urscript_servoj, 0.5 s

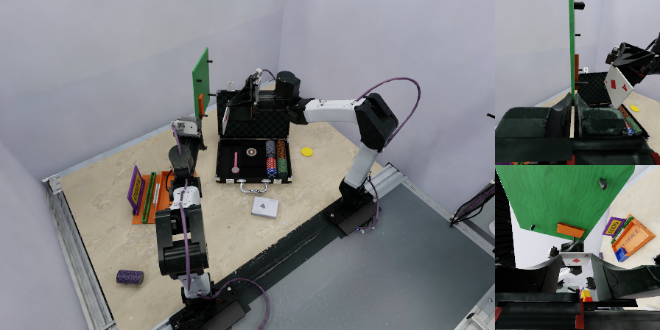R joints 16 89 60 31 -41 82, 386 -54 326, 55 83 2, 14 -8 -99, 62. L joints -26 88 47 57 16 -3, 407 58 311, 72 -65 26, -67 -75 -2, 5. Camera -248 336 980, 50 -36 -78, -58 -82 1
servoj([0.2807, 1.5524, 1.0391, 0.5432, -0.7127, 1.4257]) # right
rq_move(70) # right
servoj([-0.4465, 1.5297, 0.8208, 0.9957, 0.2818, -0.0605]) # left
rq_move(240) # left

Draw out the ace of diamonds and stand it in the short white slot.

servoj([0.4718, 1.6504, 0.9958, 0.6127, -0.5179, 0.8896]) # right
rq_move(122) # right
servoj([-0.3238, 1.4690, 1.1669, 0.1141, 0.2370, 0.1226]) # left
rq_move(255) # left
